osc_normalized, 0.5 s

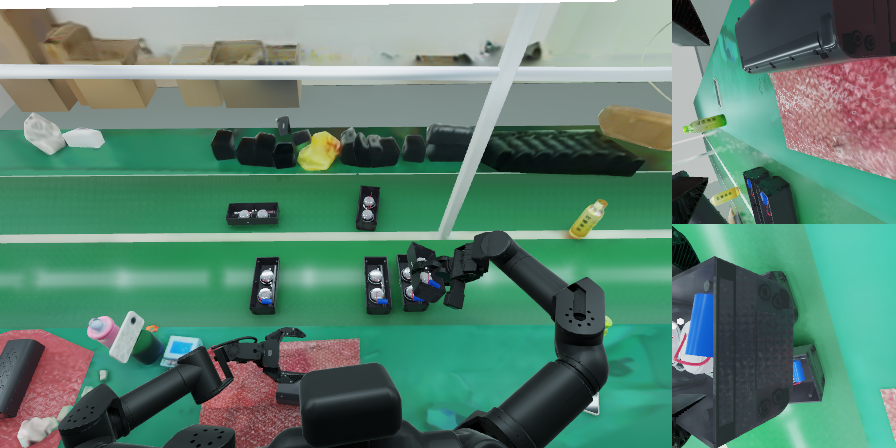R 545 -305 210, 34 30 -89, 24 89 39, 93. L 333 83 143, 8 -86 -51, 97 -6 25, 108. Camera -59 16 1244, 63 -4 -77, -7 -100 -1

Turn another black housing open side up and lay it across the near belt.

[0.083, -0.274, -0.218, -0.217, -0.139, 0.056, 0.04, -0.139, 0.073, -0.136, 0.237, 0.133, -0.029, -1.00]
